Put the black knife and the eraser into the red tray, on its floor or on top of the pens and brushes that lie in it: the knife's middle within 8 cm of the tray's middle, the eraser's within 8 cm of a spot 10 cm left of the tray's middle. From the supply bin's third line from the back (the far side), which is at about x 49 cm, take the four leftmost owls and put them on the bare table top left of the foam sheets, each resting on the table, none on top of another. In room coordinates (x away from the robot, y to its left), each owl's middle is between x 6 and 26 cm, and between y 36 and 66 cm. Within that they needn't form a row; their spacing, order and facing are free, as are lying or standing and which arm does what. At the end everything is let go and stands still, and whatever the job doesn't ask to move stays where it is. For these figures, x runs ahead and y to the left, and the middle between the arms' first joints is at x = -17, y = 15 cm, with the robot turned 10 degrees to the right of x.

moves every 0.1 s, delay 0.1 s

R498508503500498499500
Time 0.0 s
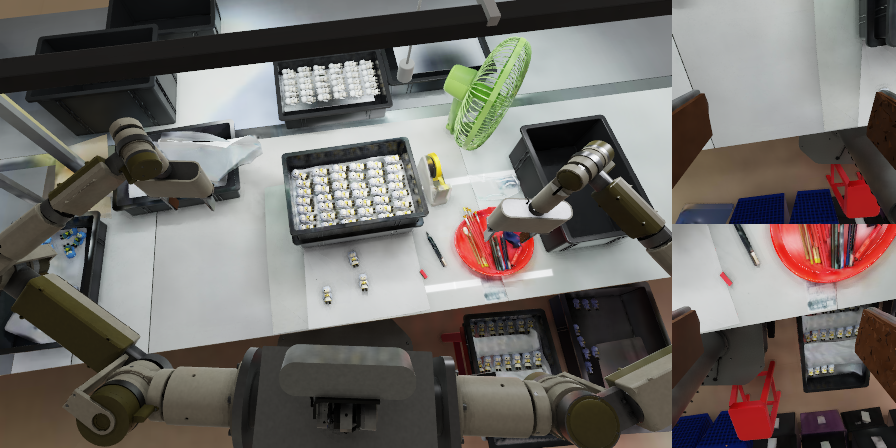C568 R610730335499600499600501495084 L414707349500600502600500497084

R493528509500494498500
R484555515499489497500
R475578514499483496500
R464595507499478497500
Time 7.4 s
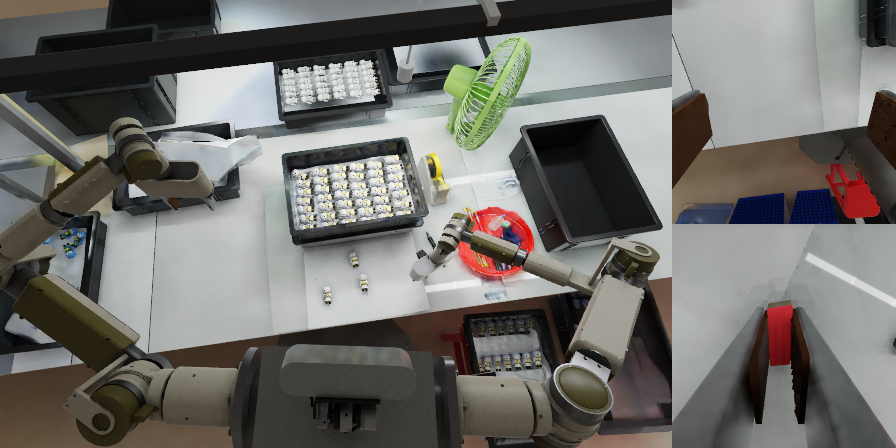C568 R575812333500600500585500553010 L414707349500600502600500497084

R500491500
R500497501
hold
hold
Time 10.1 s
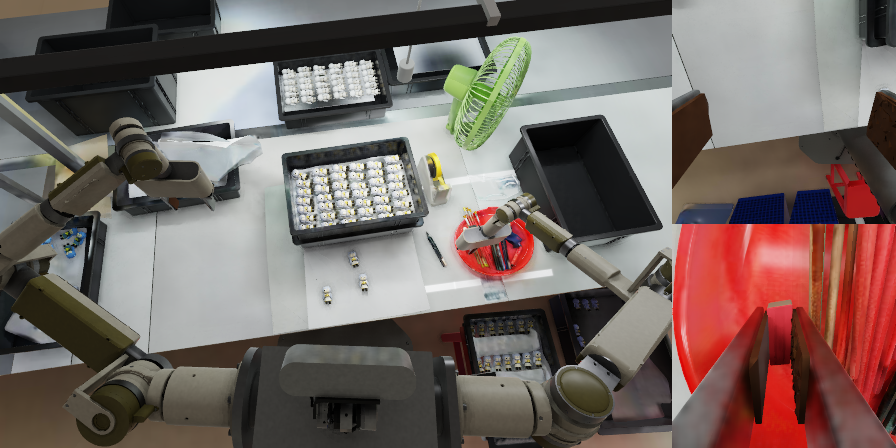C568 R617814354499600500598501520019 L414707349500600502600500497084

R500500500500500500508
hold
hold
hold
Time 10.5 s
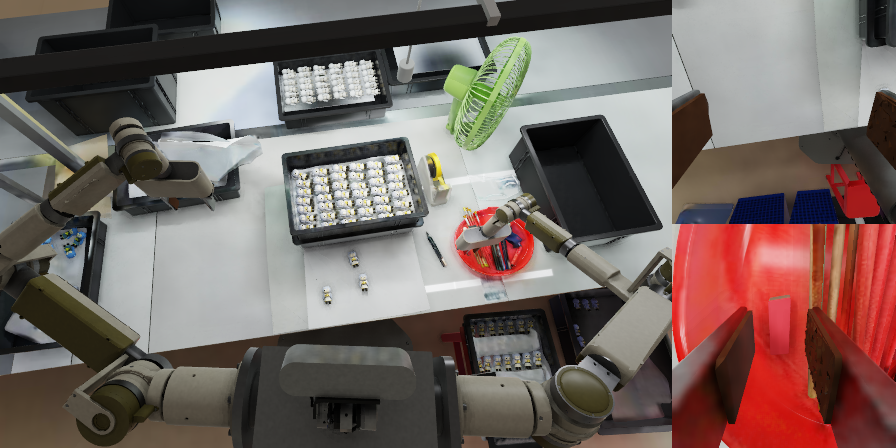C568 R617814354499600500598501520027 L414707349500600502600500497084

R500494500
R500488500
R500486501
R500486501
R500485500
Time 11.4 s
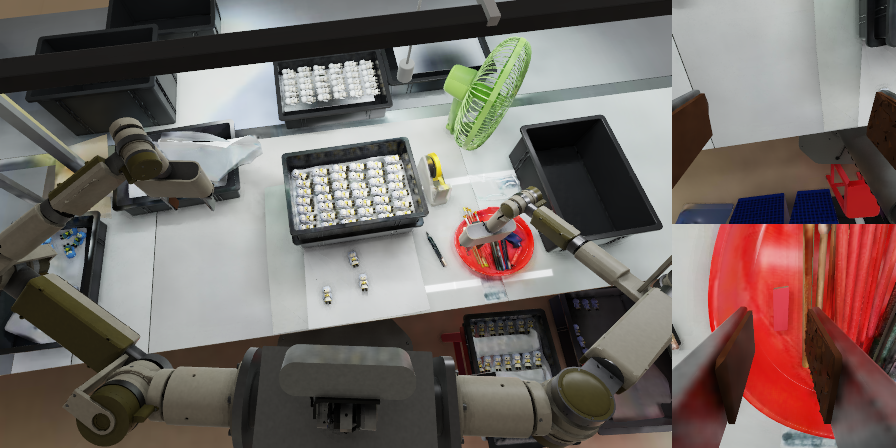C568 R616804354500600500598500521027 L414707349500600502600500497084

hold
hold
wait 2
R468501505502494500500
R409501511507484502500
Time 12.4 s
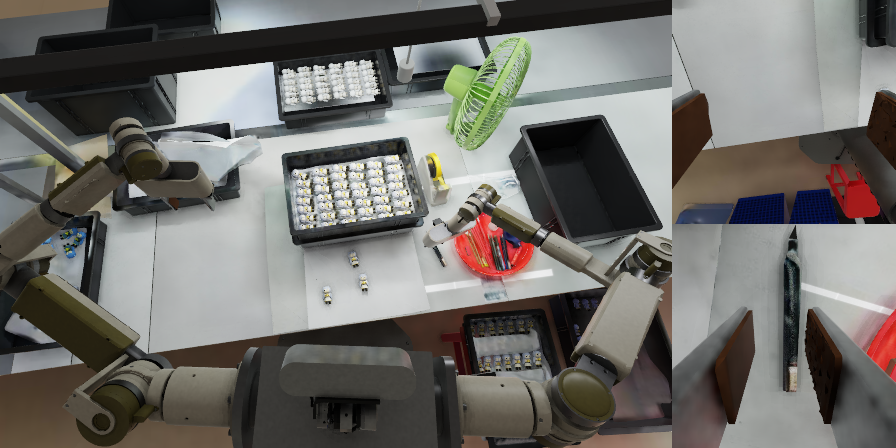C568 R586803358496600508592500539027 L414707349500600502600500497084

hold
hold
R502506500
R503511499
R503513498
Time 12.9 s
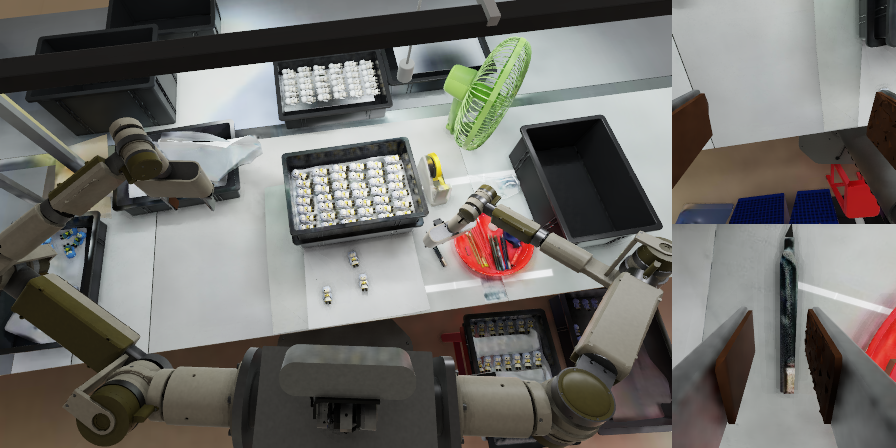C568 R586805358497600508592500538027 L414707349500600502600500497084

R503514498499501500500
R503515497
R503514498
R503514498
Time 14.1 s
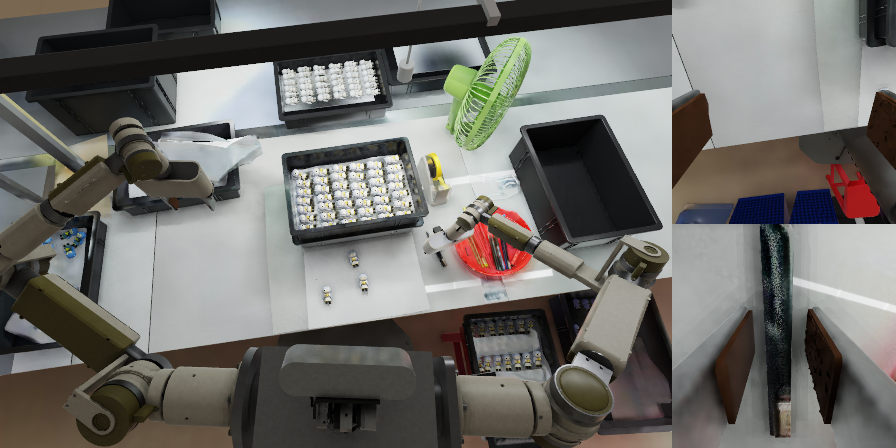C568 R589818356497600507593500537027 L414707349500600502600500497084

R500501500500500500472
R500500500500500500487
R501499500500500500487
R499500499500500500487
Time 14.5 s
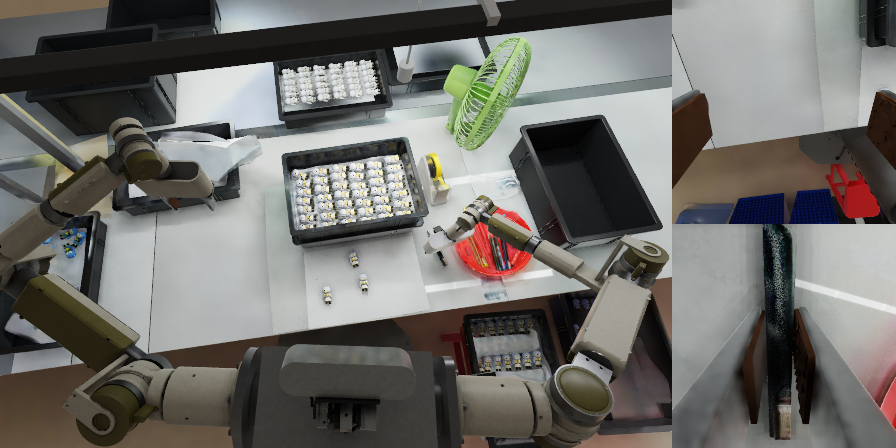C568 R589818357497600508593500537013 L414707349500600502600500497084

R500494499
R500488500
R500486501
R500485501
R500490501
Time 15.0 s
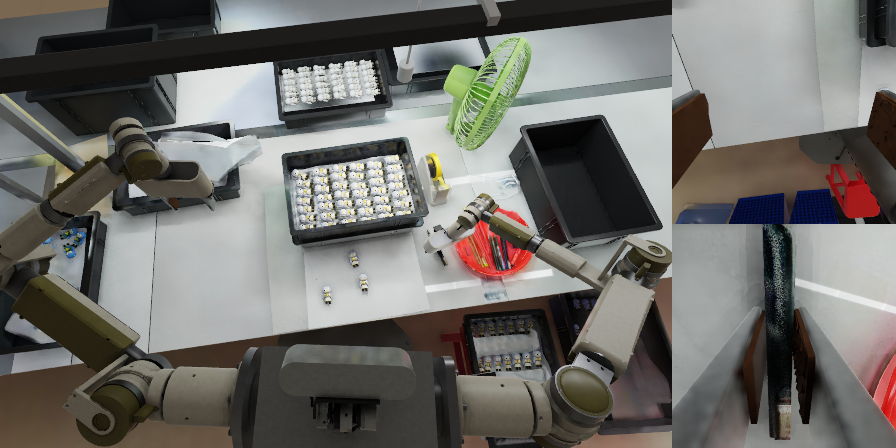C568 R588813356497600508593500538013 L414707349500600502600500497084

R500491501
R500488500
R500485500
R500485500
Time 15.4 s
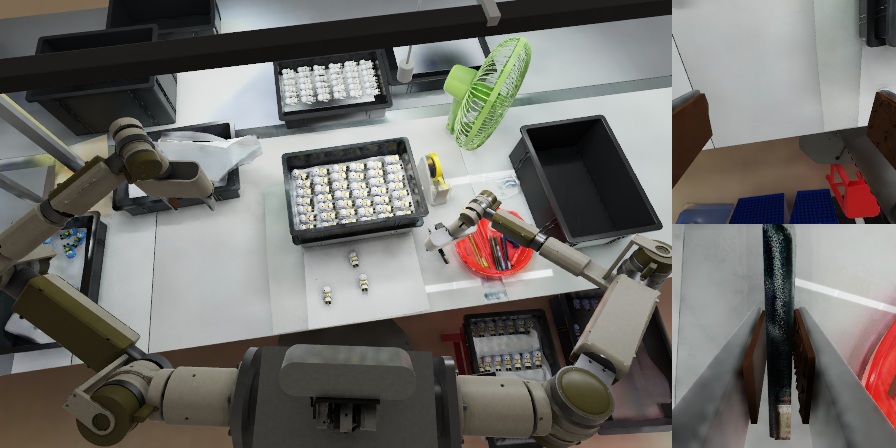C568 R588808356497600508593500538013 L414707349500600502600500497084

R500491501
R500497501
hold
hold
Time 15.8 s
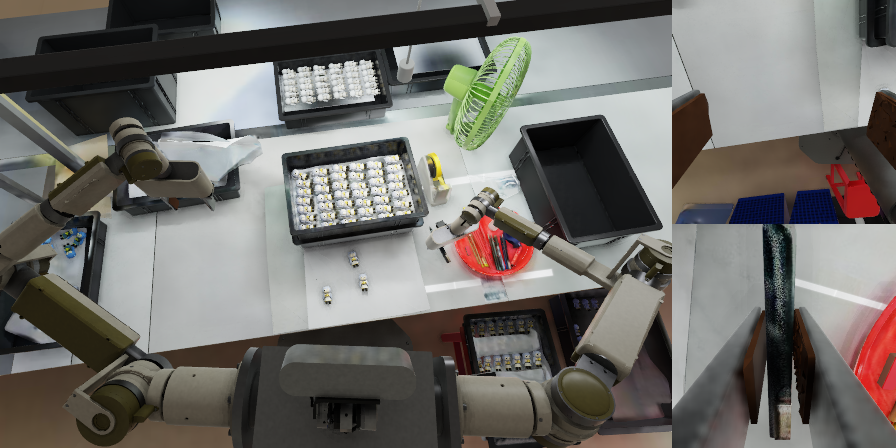C568 R588806356497600508593500538013 L414707349500600502600500497084

hold
R510500501
R536501504
R566500505
R586498503
R591495500
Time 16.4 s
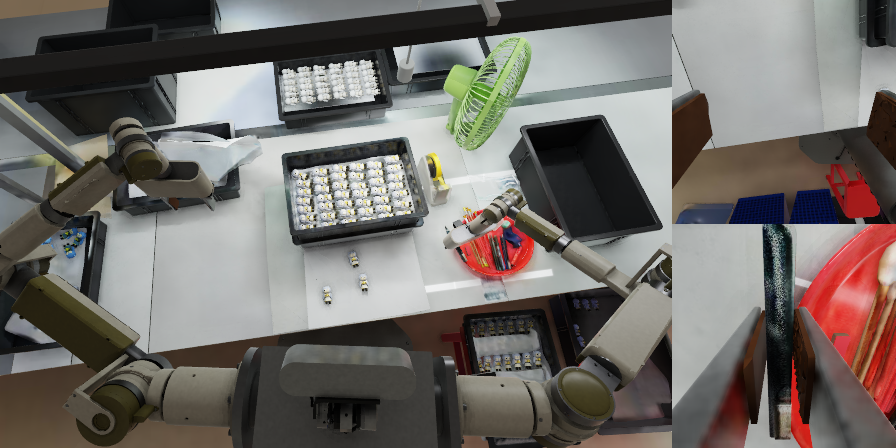C568 R612805357497600507592500539013 L414707349500600502600500497084

R578494497
R552495497
R521498498
R504499499
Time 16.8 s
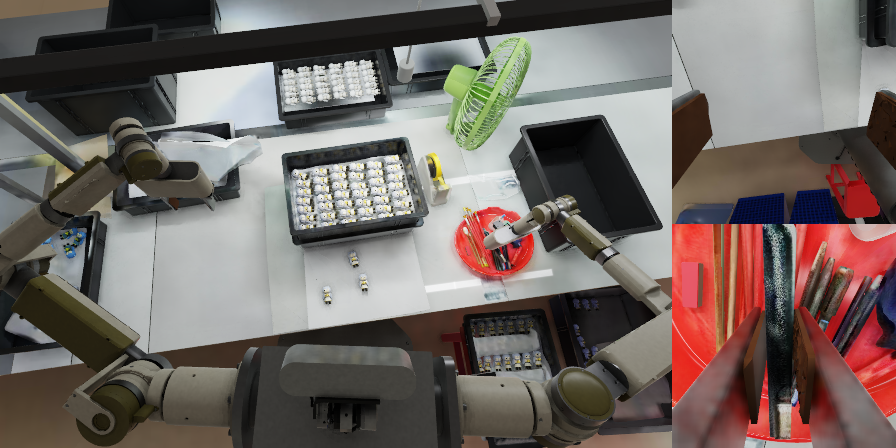C568 R635804355497600507593500537013 L414707349500600502600500497084

hold
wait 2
R499506500
R500512501
R500514500
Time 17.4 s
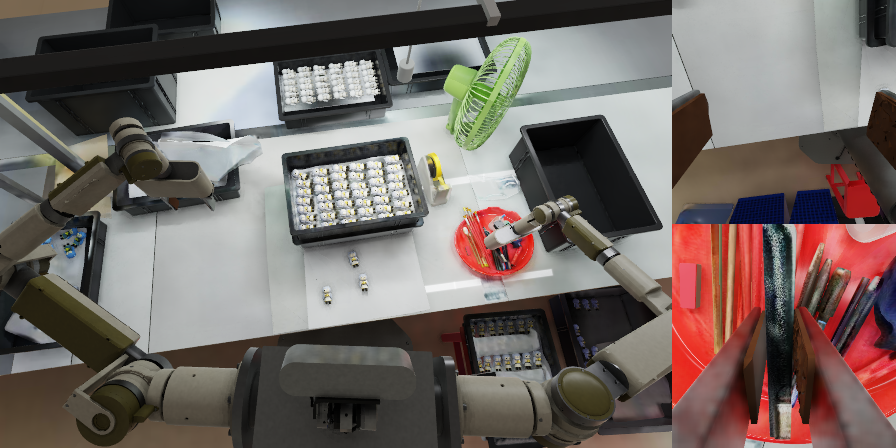C568 R634805356497600508593500537013 L414707349500600502600500497084

R500512499
R500511499
R500510499
R500506499
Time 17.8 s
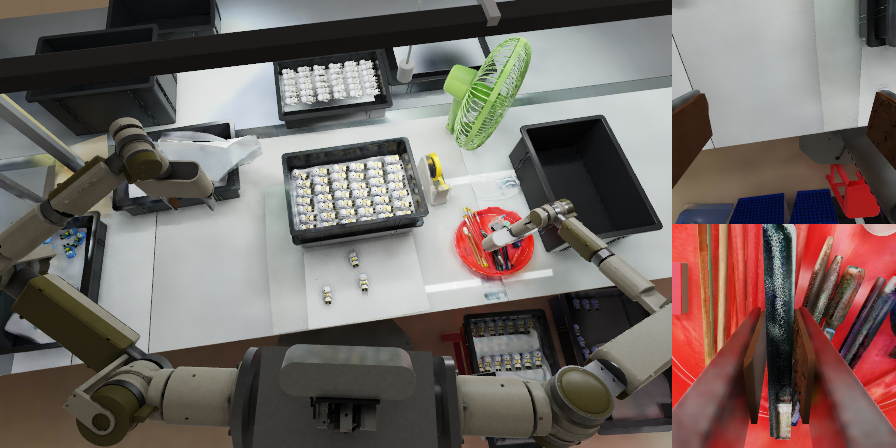C568 R634810356497600508593500537013 L414707349500600502600500497084

R500505500
R500506500
R500507499
R500506500
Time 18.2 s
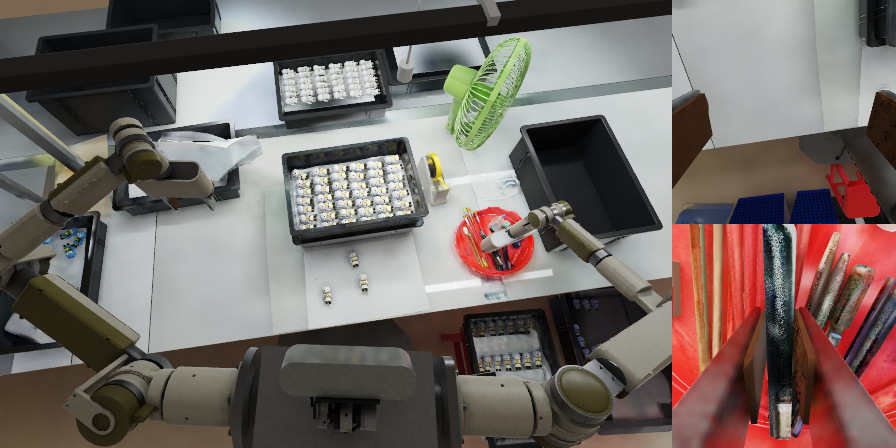C568 R634812356497600508593500537013 L414707349500600502600500497084

R500503500500500500515
R500501500500500500515
R500500499500500500507
hold
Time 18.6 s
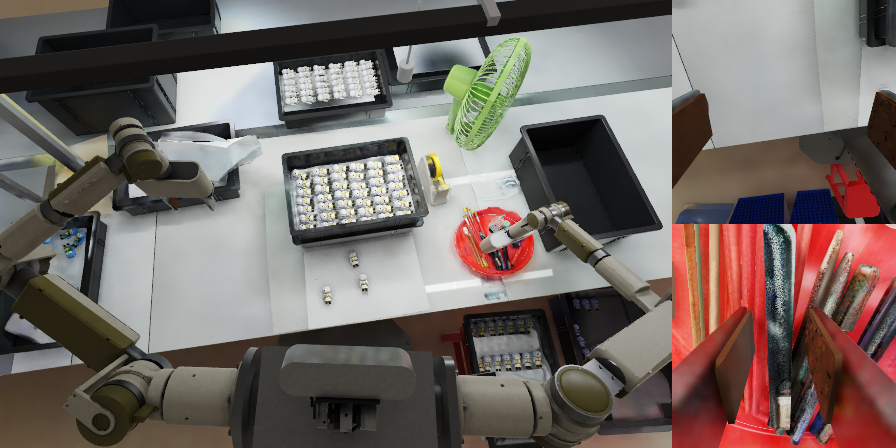C568 R634813356497600508593500537027 L414707349500600502600500497084

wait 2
R500494500
R500488500
R501486501
R500485501
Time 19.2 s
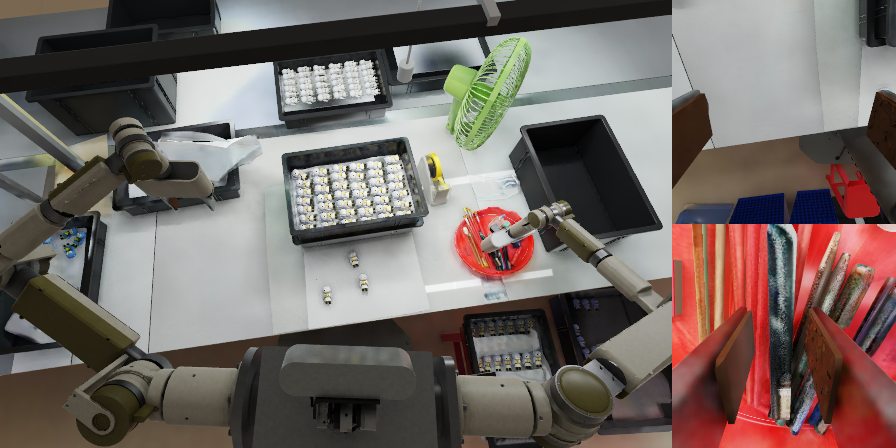C568 R634810356497600508593500538027 L414707349500600502600500497084

R500491501
R500497501
hold
hold
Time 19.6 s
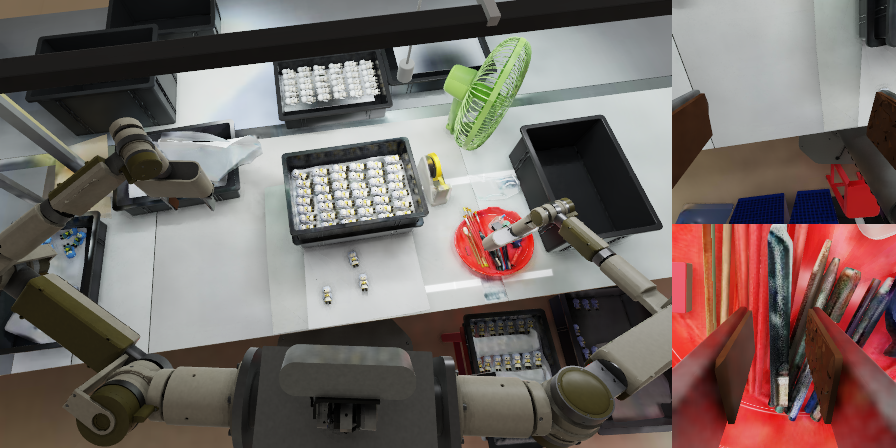C568 R634808356497600508593500538027 L414707349500600502600500497084

R501476499
R503424494
R505390485
R504410486
R502459494
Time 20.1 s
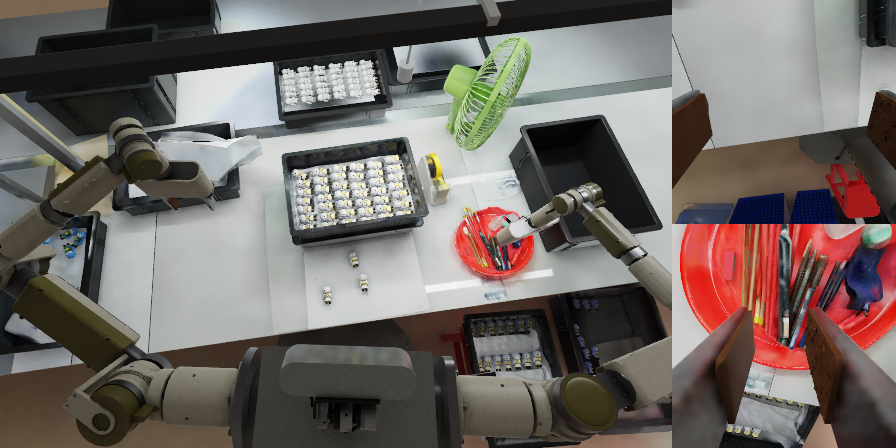C568 R635773350497600507593500537027 L414707349500600502600500497084

R501491500
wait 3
L501500501
L504501505500503499500
L507504510500507499500
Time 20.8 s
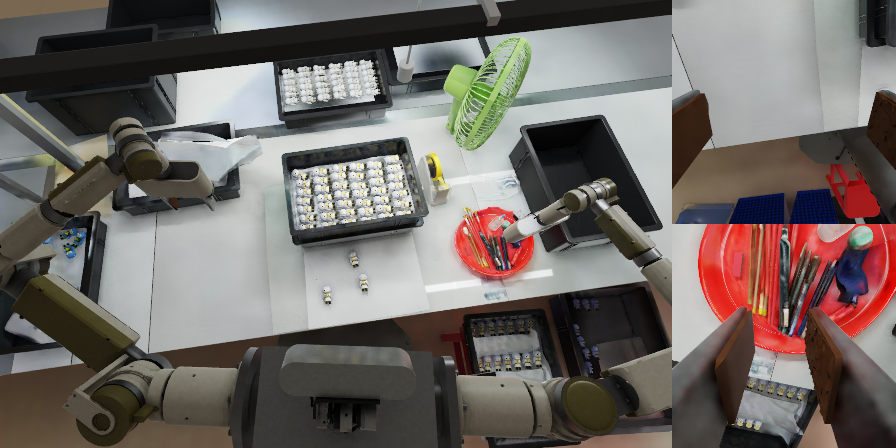C568 R635771350497600508593500537027 L415707350501600502600499495084

L511505516500509498500
L515507520500511498500
L518509524500513498500
L521512527500515497500
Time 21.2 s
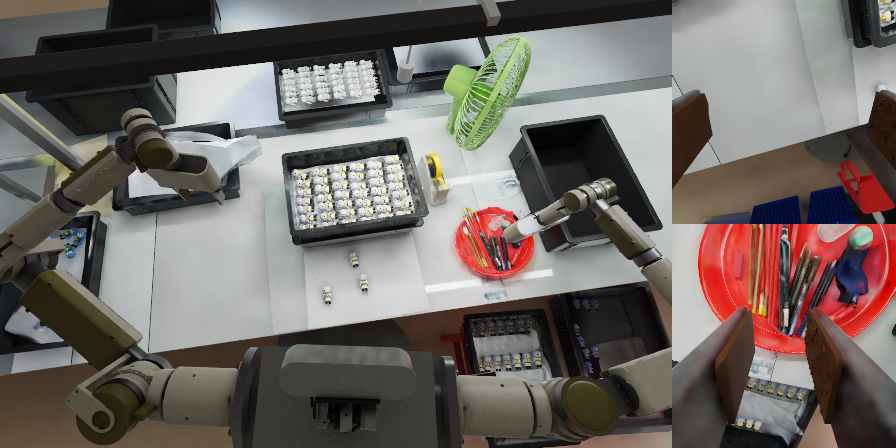C568 R635771350497600508593500537027 L421710358504600502598496478084

L523515529501517496500
L526517531501519496500
L527519532501519497500
L530522533502520497500
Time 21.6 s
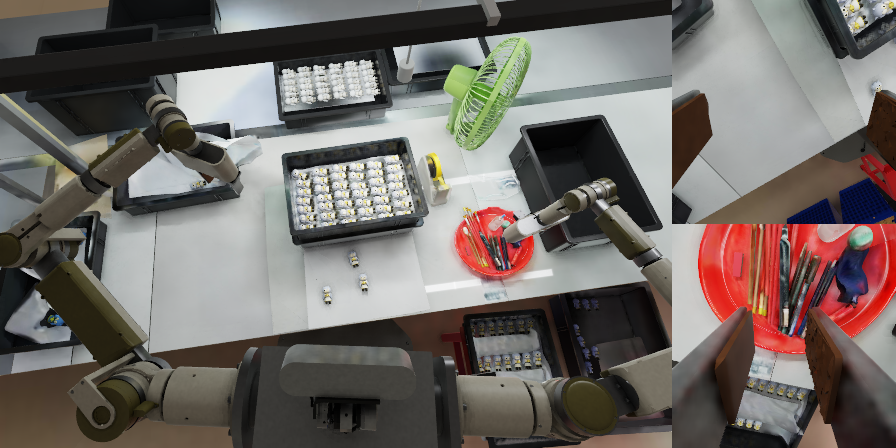C568 R635771350497600508593500537027 L432717372511599501587491452084

L531524531502521497500
L532526532503521497500
L532528531503521497500
L531529528503521497500
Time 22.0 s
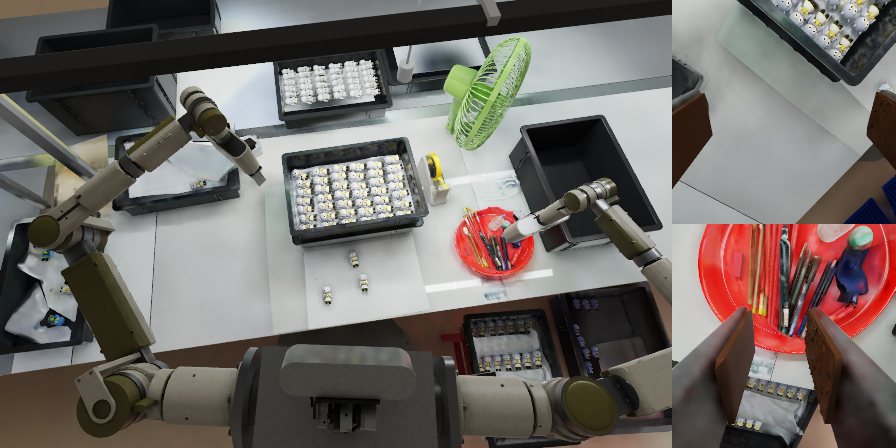C568 R635771350497600508593500537027 L446727385516599502566490426084

L532531526504520497500
L530530523504519498500
L528530520504518498500
L527528517504517498500
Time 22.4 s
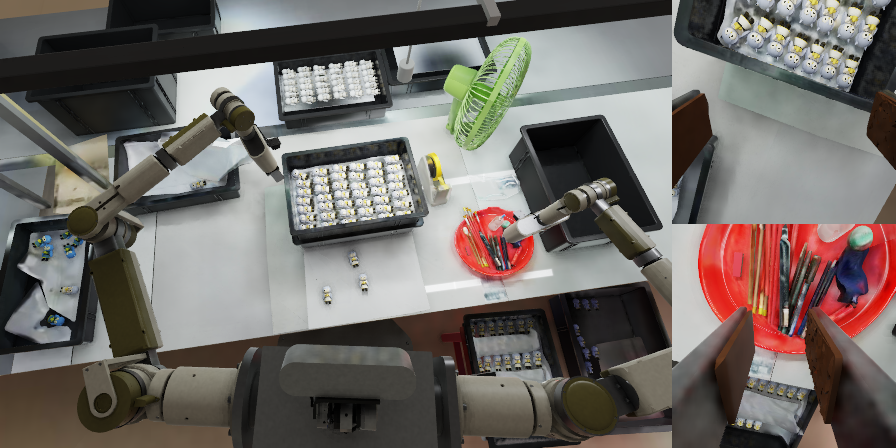C568 R635771350497600508593500537027 L459740396521598502541494409084

L525527514503515499500
L523525512503513499500
L519521509503511499500
L515517507503509499500
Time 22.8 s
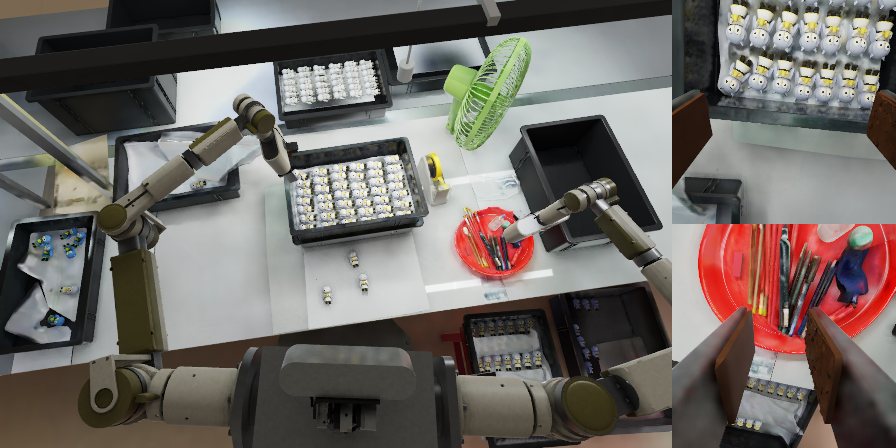C568 R635771350497600508593500537027 L468750401523597503521498402084

L511512505502507500500
L506508503501504500500
L503503501
hold
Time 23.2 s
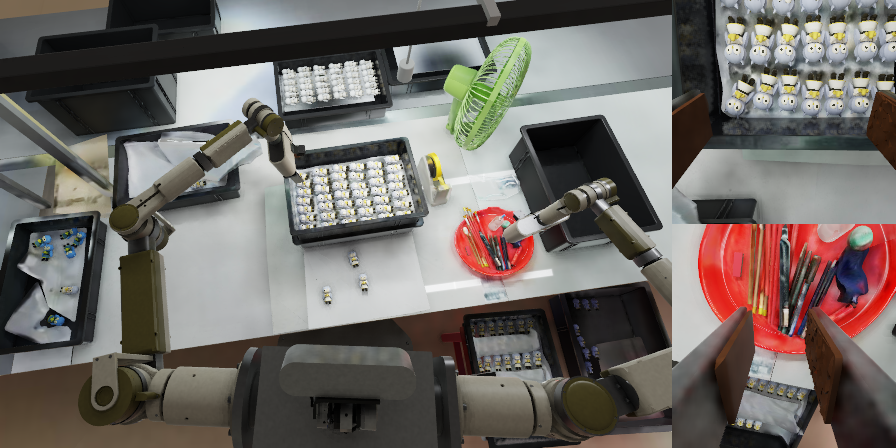C568 R635771350497600508593500537027 L471754402524597503515500401084

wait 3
L502531503
L504590503
L503601496
L502554492
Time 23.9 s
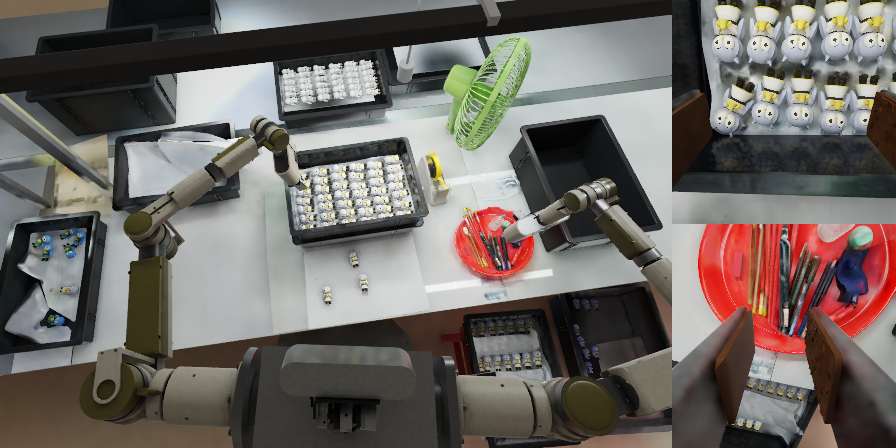C568 R635771350497600508593500537027 L472782402524597503515500401084

L501512498
hold
hold
hold
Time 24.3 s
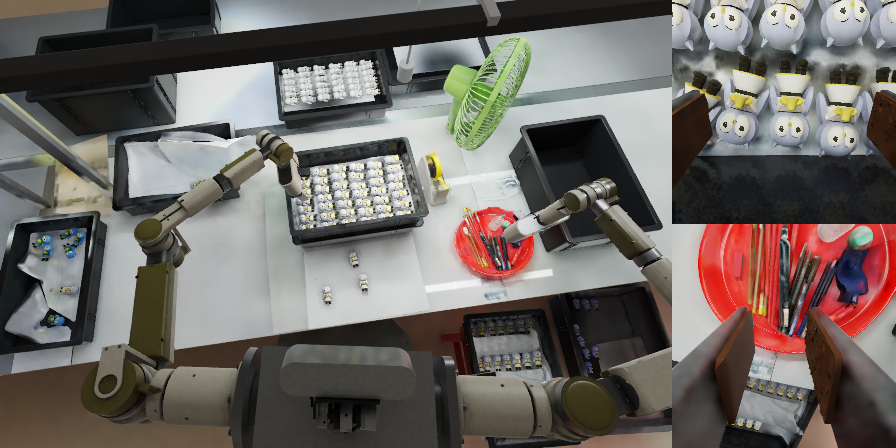C568 R635771350497600508593500537027 L472785402524597503515499401084

hold
L504503499500502500466
L509507499500505500466
L509506499500504500486
L505503499499501500470
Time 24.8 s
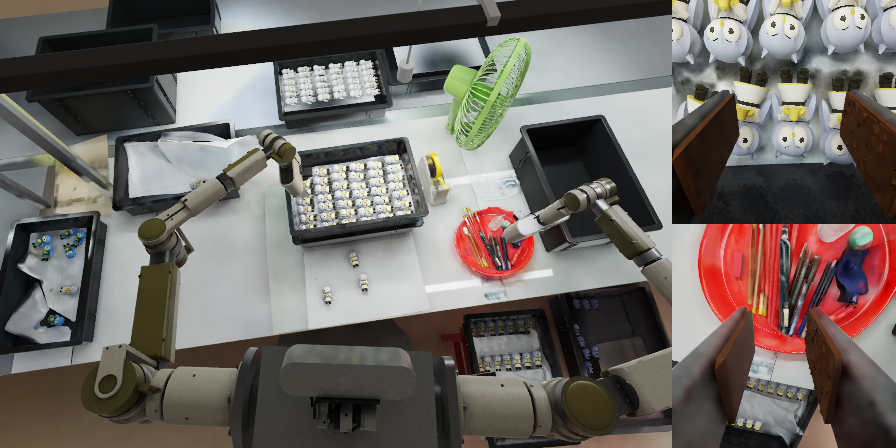C568 R635771350497600508593500537027 L474786402524597503510500401053

L501501500499500500471
L501500500500500500490
hold
hold
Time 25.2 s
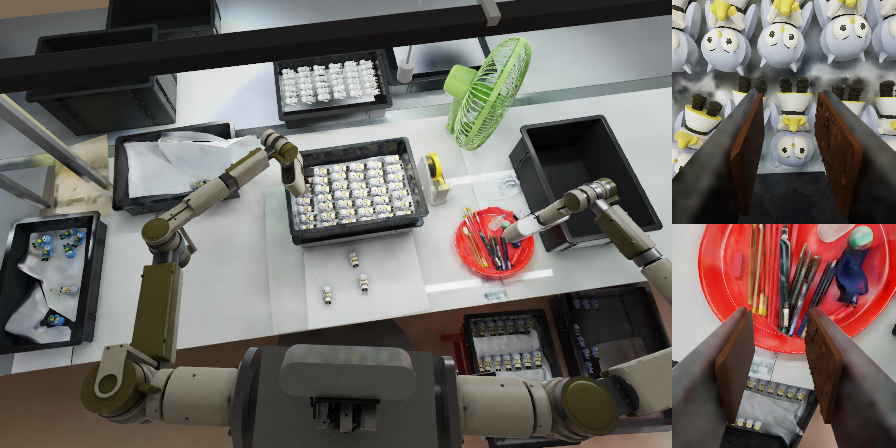C568 R635771350497600508593500537027 L475786402524597502510500401026

hold
L500506500
L500511500
L500510499
L500506499
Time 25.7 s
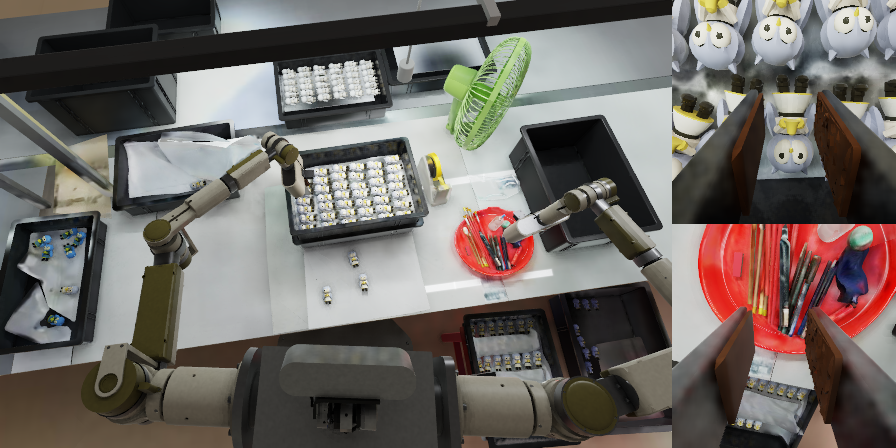C568 R635771350497600508593500537027 L475789402524597502510499401026

L500503500500500500505
L500501500500500500505
hold
hold
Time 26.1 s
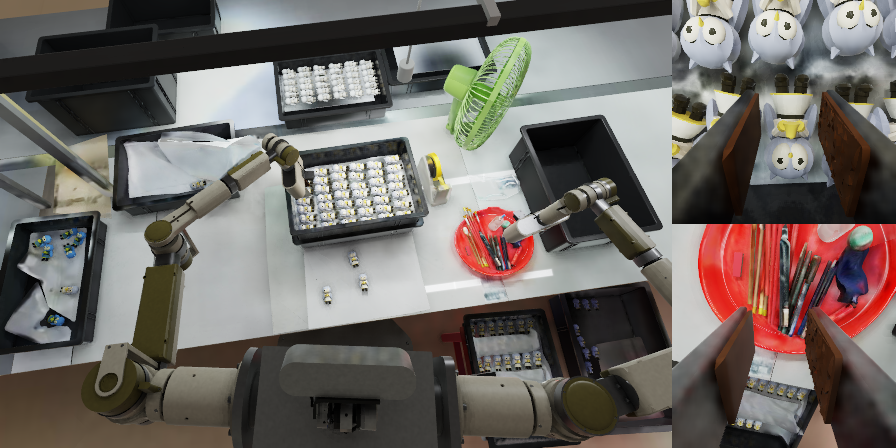C568 R635771350497600508593500537027 L475790402524597502510499401030

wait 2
L500502500
L500505500
L500506500
L500506500
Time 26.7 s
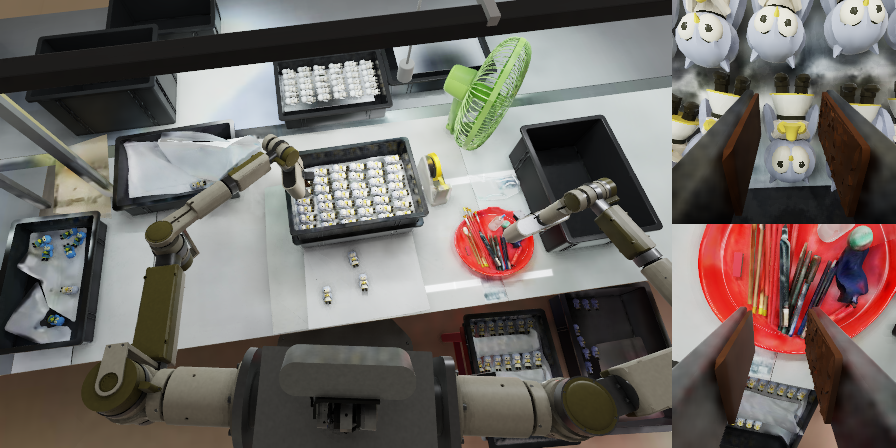C568 R635771350497600508593500537027 L475792402524597502510499401030

L500503500500500500485
L500501500500500500485
L500500500500500500489
L500500500500500500489
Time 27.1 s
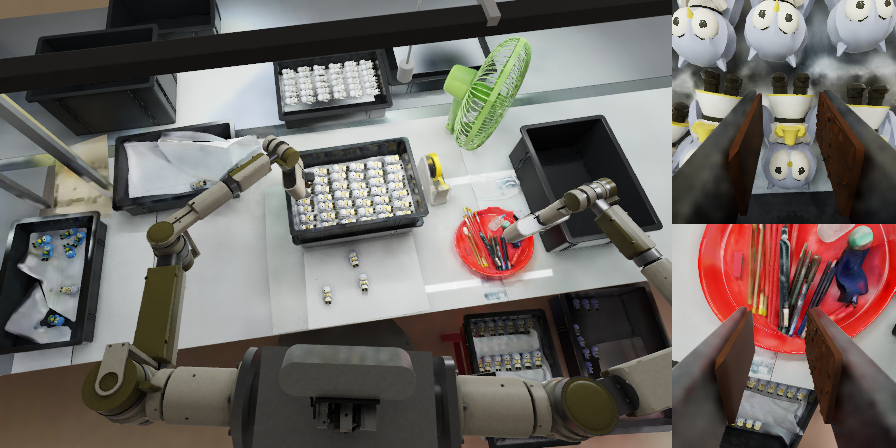C568 R635771350497600508593500537027 L475793402524597502510499401027

L500500500500500500489
L500494500
L499488500
L498487499
L497486500
L497486500
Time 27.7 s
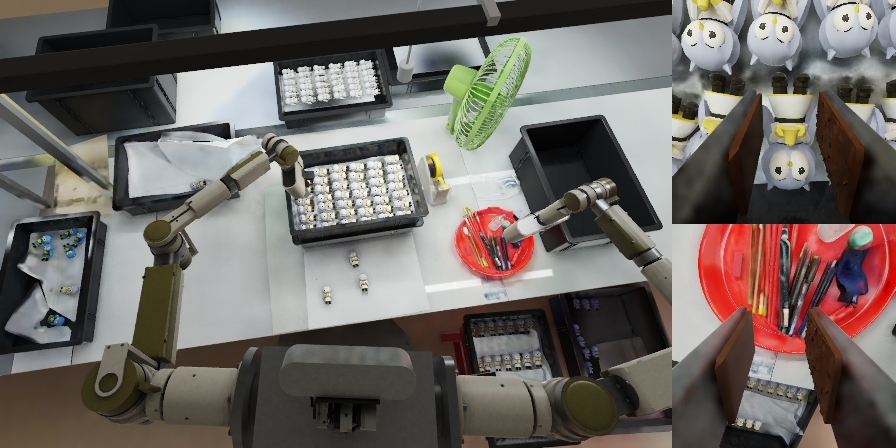C568 R635771350497600508593500537027 L475788402524597502510499400027

L498485500
L499491501
L499497501
hold
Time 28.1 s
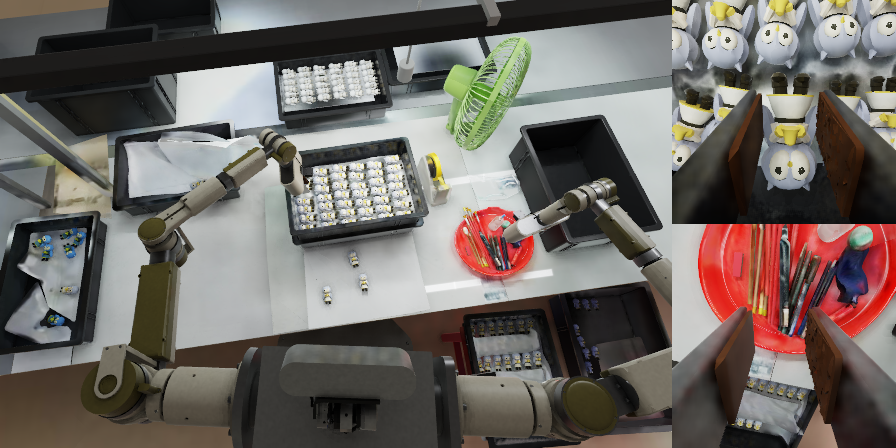C568 R635771350497600508593500537027 L474784402524597502510500400027

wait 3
L501487499
L503455493
L503422484500500499490
L500411476
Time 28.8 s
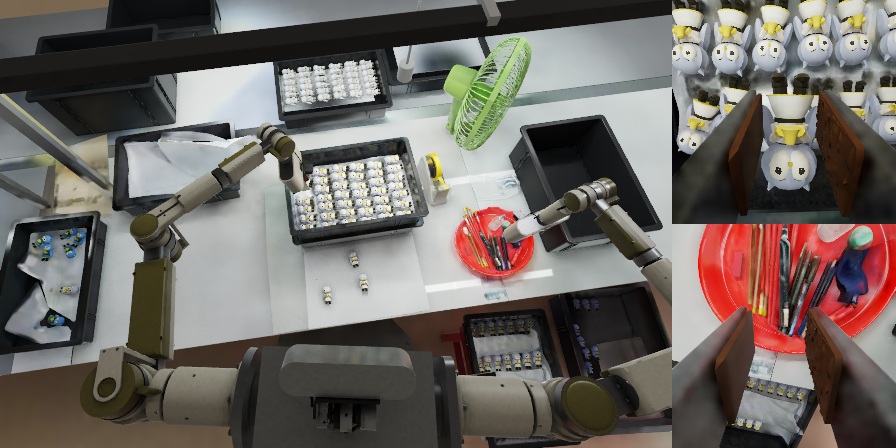C568 R635771350497600508593500537027 L475767397525597501510498401027

L497419472
L494448479501501501490
L496479491
L499496500
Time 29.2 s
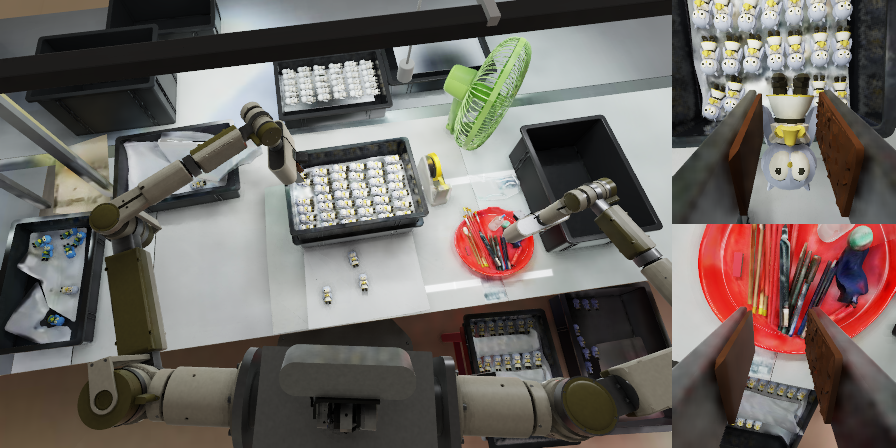C568 R635771350497600508593500537027 L474743390524597502509500400027

hold
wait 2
L496503499
L486513499500499499490
L472526497499499498490
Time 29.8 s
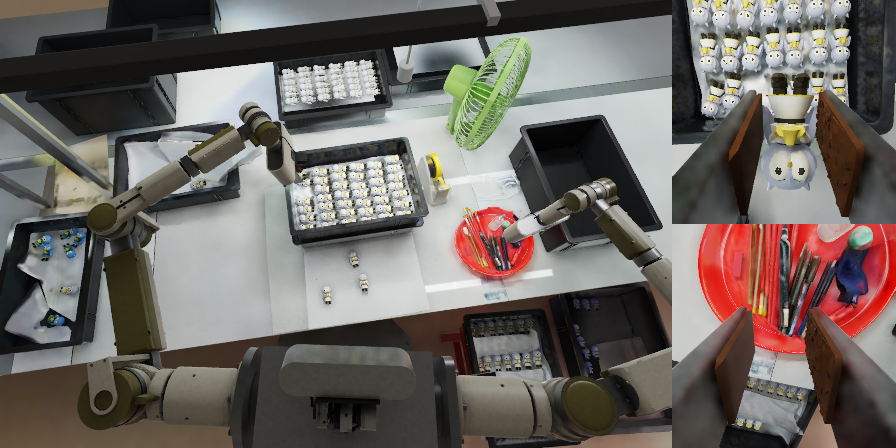C568 R635771350497600508593500537027 L471745389525597502510499400027

L458538493498499497490
L446549487497499496490
L436557479497498497490
L429561470497497498490
